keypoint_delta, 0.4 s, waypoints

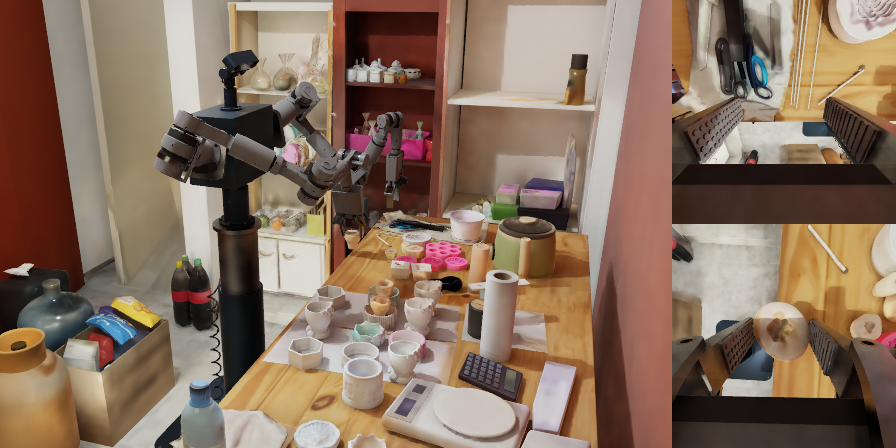R 58 768 2018, 12 92 37, 96 -1 -29, 55. L 214 738 2242, -1 100 3, -35 2 -94, 81. Camera 851, 0 34 94, 100 0 0

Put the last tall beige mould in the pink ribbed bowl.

R514378419527500495484501500 L500500500
